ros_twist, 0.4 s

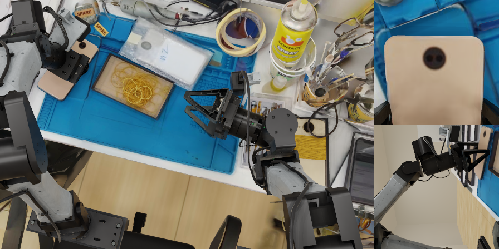R 286 40 163, 15 99 -1, -2 -1 -100, 98. L 360 347 17, 30 -11 -95, -31 -95 2, 75. Camera 57 -7 1053, 20 5 -98, 24 -97 0

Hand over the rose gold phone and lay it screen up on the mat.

right_twist: {linear: {x: 0.000, y: 0.000, z: 0.000}, angular: {x: 0.00, y: 0.00, z: 0.00}}
right_gripper: {position: 0.098}
left_twist: {linear: {x: -0.016, y: -0.065, z: 0.122}, angular: {x: -0.48, y: -0.36, z: 0.46}}
left_gripper: {position: 0.060}
